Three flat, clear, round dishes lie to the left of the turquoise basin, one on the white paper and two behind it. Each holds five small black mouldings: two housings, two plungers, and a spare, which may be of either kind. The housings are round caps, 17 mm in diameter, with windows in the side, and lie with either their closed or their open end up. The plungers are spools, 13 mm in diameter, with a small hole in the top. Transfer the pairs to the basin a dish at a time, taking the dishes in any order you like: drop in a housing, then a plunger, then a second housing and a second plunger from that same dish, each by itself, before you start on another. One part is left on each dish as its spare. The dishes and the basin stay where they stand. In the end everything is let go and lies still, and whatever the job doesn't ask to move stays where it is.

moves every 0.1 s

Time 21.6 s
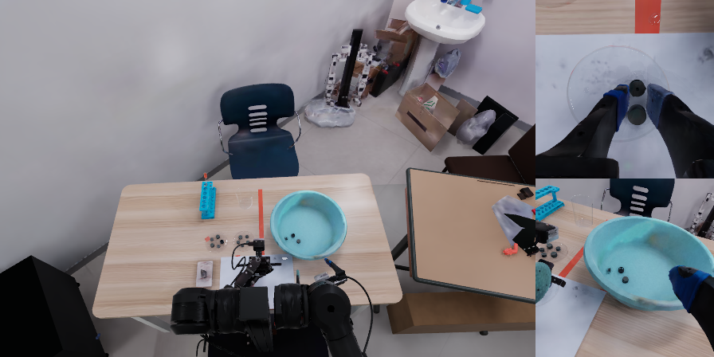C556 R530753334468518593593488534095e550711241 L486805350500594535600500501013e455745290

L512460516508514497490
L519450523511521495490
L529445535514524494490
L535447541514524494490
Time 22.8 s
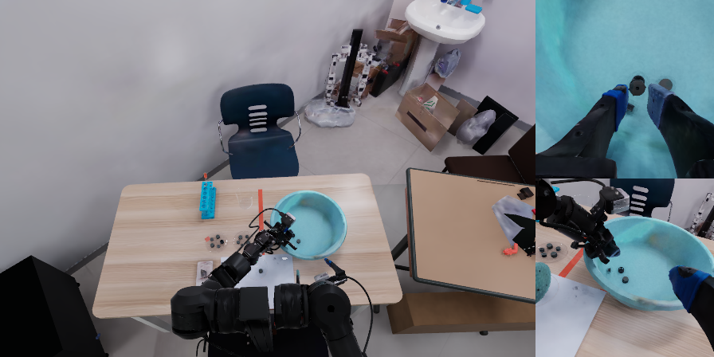C556 R530753334468518593593488534095e550711241 L517791380549572549571500430019e459736314

L500500501500500500510
hold
hold
hold
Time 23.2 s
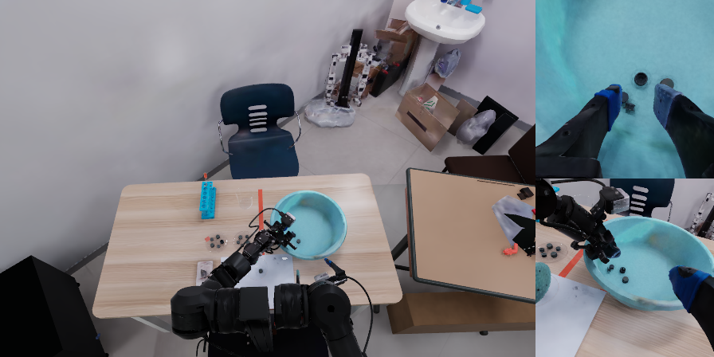C556 R530753334468518593593488534095e550711241 L517791380549572549571500430024e459736315

hold
L494490498498498502500
L487480495496497503500
L473468494495494504500
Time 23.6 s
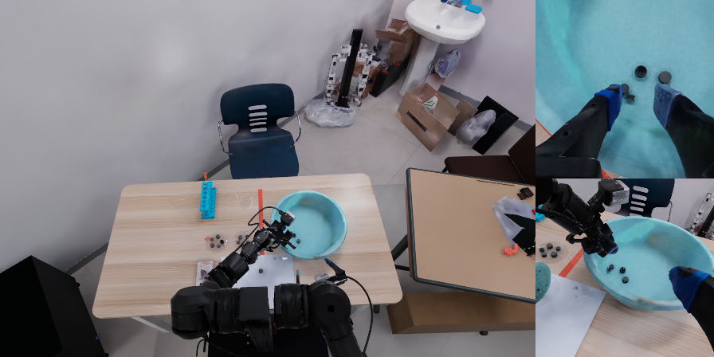C556 R530753334468518593593488534095e550711241 L514786378544576547573500431024e455737314

L456466493492492506500
L441481493490491507500e459500497
L433496496490490507500e460498497
L430520498489489510500
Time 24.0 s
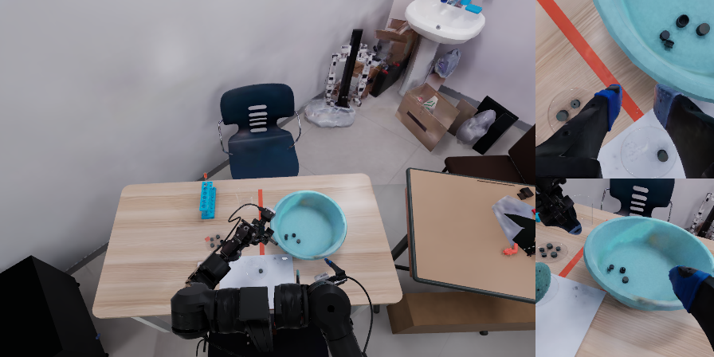C556 R530753334468518593593488534095e550711241 L490782375530587540581499442024e442737312

L435533500489489509500
L454540499490491508500
L467542499491492507500
L483532499495495504500
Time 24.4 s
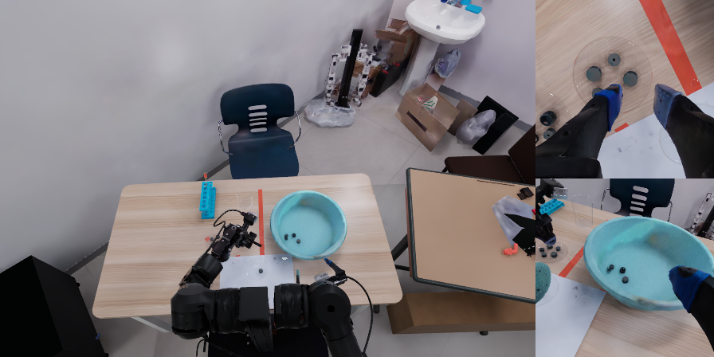C556 R530753334468518593593488534095e550711241 L473797374517594530588500452024e439737311

L495522500
L500510501
L500504500
hold
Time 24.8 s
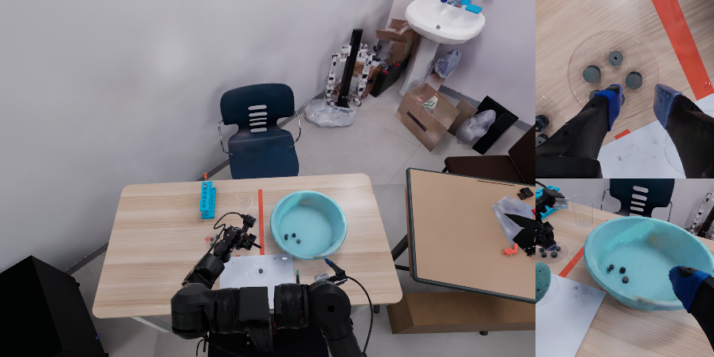C556 R530753334468518593593488534095e550711241 L473801374516594530588500453024e441737312

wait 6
L500505501
L501510502
L501513500
L501512499
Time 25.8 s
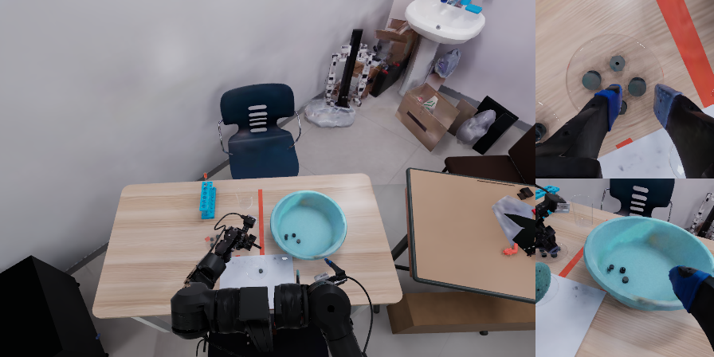C556 R530753334468518593593488534095e550711241 L473804375516594531588500453024e442737313

L500509499
L500507500
L501504500
L501503500
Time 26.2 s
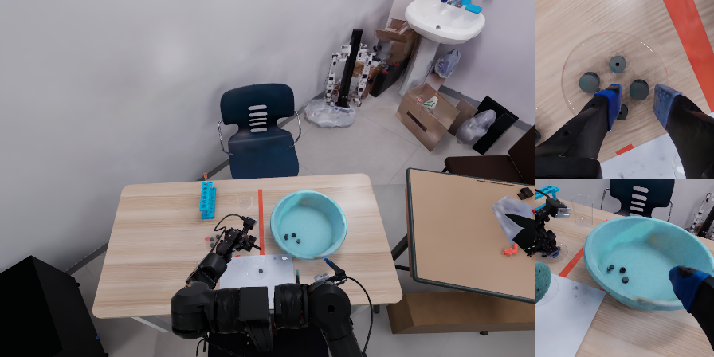C556 R530753334468518593593488534095e550711241 L472807375516594530588500453024e443737313

L501501499500501500484
L501500499500501500484
L501500500500500500491
L500500499499500500494
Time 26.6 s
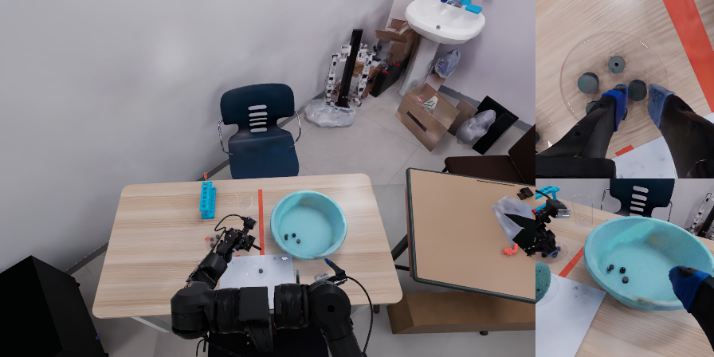C556 R530753334468518593593488534095e550711241 L473807375516594530588500453015e443737313

L500500500500500500494
L501499501500500500494
hold
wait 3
L504490499500501499490
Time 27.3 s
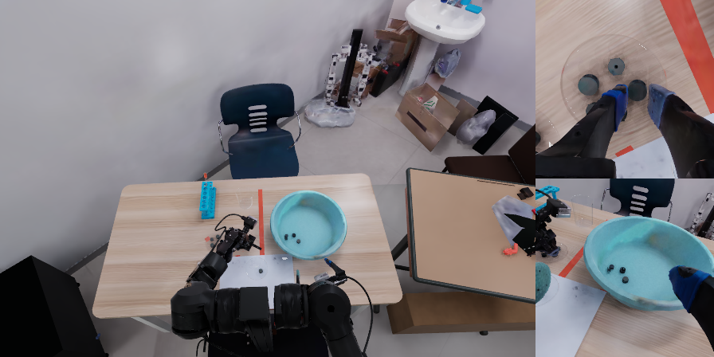C556 R530753334468518593593488534095e550711241 L473806374516594530588500452015e443737314

L507480499501501499490
L521464502504504497490
L530456502505506496490
L544452501506508494490
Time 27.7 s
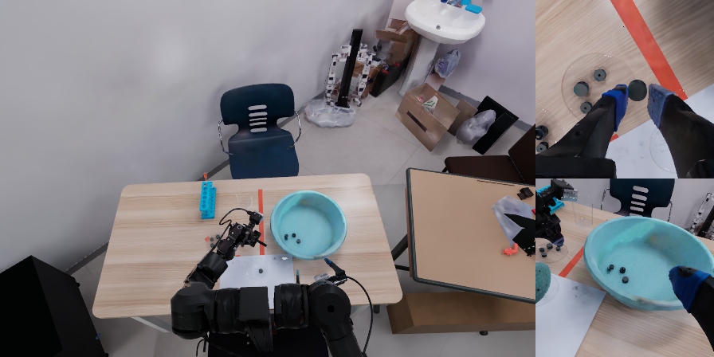C556 R530753334468518593593488534095e550711241 L481793375520592532585500447015e443737314

L550453502506509494490
L560463503507510494490
L565473505507509494490
L554501504505508496490
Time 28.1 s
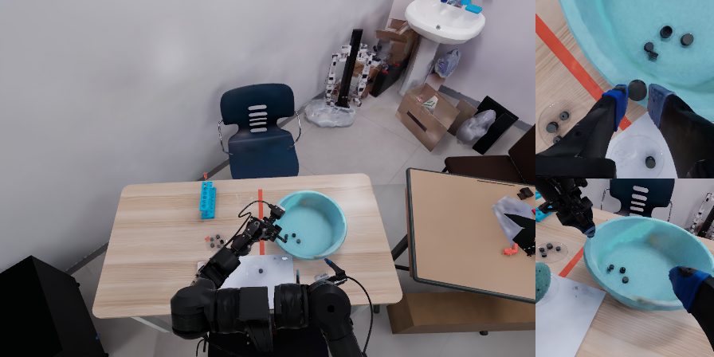C556 R530753334468518593593488534095e550711241 L505780377533587537577498436015e451735317

L539524505505507497490
L518532503502504499490
L506529500500503501490e510494506
L501515501500501501514e502495506
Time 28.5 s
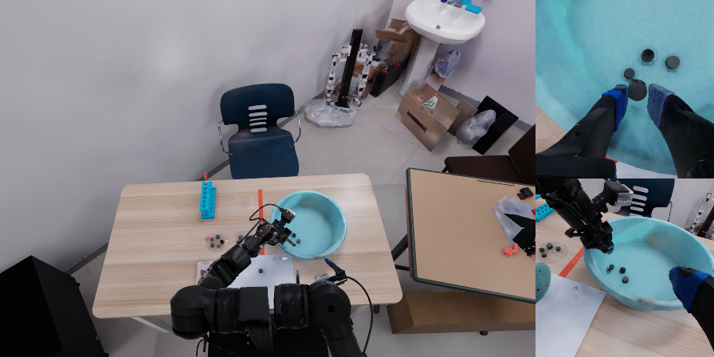C556 R530753334468518593593488534095e550711241 L512790378536585538573500432016e459733319

L499505502501500501509
L501500501501500499506
hold
hold
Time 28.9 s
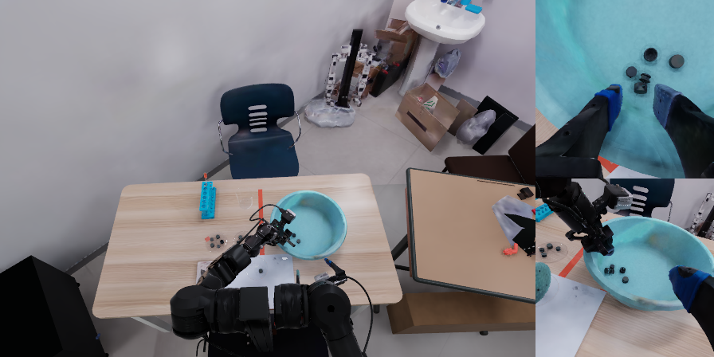C556 R530753334468518593593488534095e550711241 L512791379536585539573501432024e459732320

hold
hold
L497492499499496500500
L494484499498492501500
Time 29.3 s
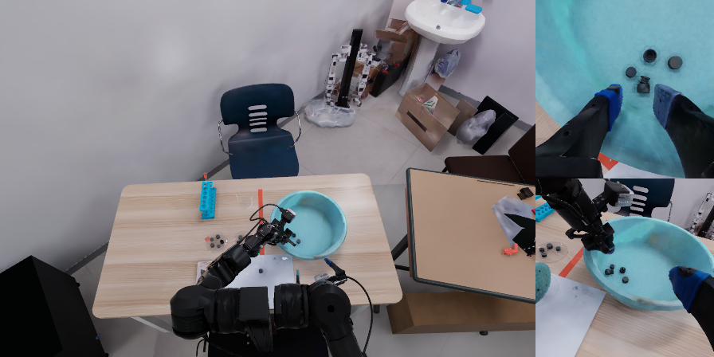C556 R530753334468518593593488534095e550711241 L512789379534585540575501434024e458733319

L485475497497486500500
L476472496496481500500
L464479495496478500500
L458487494496477500500e472505494
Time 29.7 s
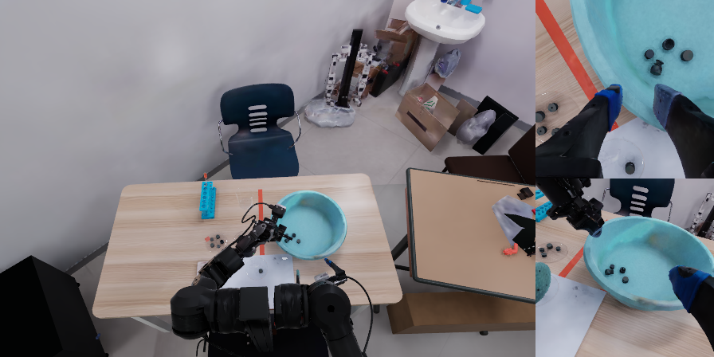C556 R530753334468518593593488534095e550711241 L501780377522588542590498457024e451735317

L451500494495475501500e473506490
L452507494496476501500
L453516493495475501500
L453520494495475502500
